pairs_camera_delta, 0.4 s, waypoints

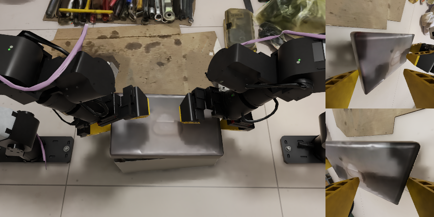R 92 28 646, -50 40 77, 86 16 48, 94. L -80 23 609, 55 30 78, 83 -31 -46, 94. Camera 707, -5 -47 -88

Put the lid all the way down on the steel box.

R: position x=-31 y=-15 z=-18 rotation rx=+1.4 ry=-3.2 rz=+0.8 | L: position x=+10 y=+4 z=+8 rotation rx=+0.4 ry=+8.7 rz=-4.0 grip=+1
